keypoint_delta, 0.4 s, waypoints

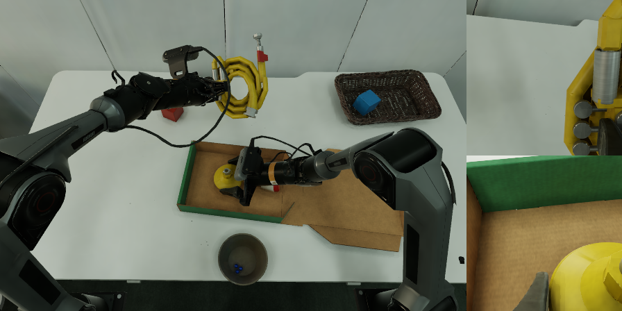R -12 706 326, -81 55 20, 24 0 97, 83. L -40 520 471, 55 59 59, 82 -51 -27, 14. Camera 750, 0 87 49, 100 0 0

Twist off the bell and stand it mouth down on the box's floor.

R499515503502499507494498488 L500500500489507504511493496
